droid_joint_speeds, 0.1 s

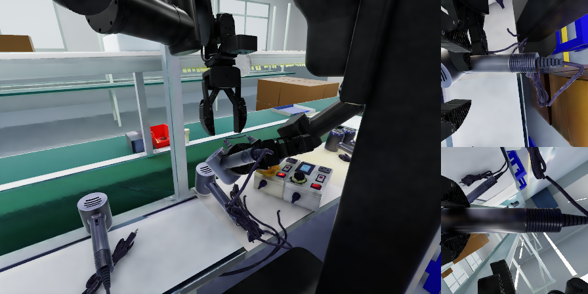R joints -7 -15 67 -69 65 -39 -25, 108 220 182, 4 100 6, 53 -7 85, 33. L joints -10 74 -42 -143 -25 -35 -95, 111 235 273, -25 9 -96, 12 99 6, 66. Camera -324 531 459, 77 -50 -40, -55 -84 0

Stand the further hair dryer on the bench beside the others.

[-0.01, 0.00, 0.01, 0.00, 0.01, 0.00, 0.00, 1.00, 0.00, -0.05, -0.04, 0.01, 0.07, 0.06, -0.02, 0.38]
